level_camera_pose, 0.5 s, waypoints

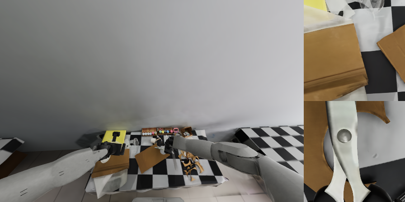R 156 955 350, -11 99 3, 24 0 97, 58. L -245 658 254, 2 91 42, 100 1 -8, 89. Base. Camera 1021, 0 64 77, 100 0 0
R539739338489599503524500597058 L439665314502591542600501492089 B500500500

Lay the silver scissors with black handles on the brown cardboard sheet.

R524739337496600500497500600017 L439664314501590543600502493089 B499500500
